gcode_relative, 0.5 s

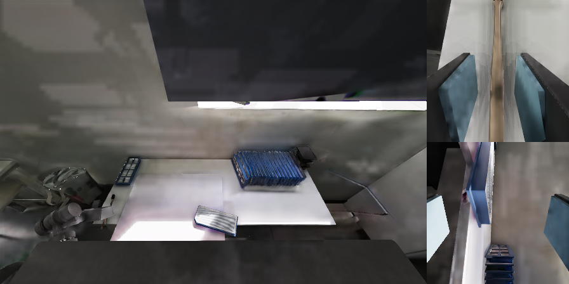R 204 -138 41, 72 69 -1, 1 0 100, 70. L 345 541 29, 48 7 -87, 13 -99 0, 25. Base. Camera 72 2 775, 71 0 -70, 0 -100 -1

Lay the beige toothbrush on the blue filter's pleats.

T1 G91 G1 X-14.9 Y-15.3 Z10.5 A-0.1 B0.1 C-0.1 S69.9
T2 G91 G1 X-1.2 Y0.5 Z-6.9 A0.0 B0.2 C0.0 S0.0
